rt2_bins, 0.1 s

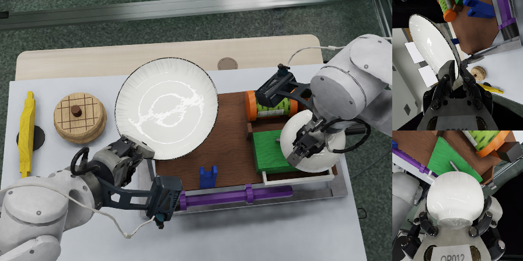R 407 -171 232, 0 0 -100, 65 -76 0, 119. L 392 135 290, 58 -50 -64, -56 32 -77, 9. Camera 129 62 1014, 37 -3 -93, -7 -100 0

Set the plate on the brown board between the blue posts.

0 128 128 128 128 128 128 98 128 118 125 136 134 129 255
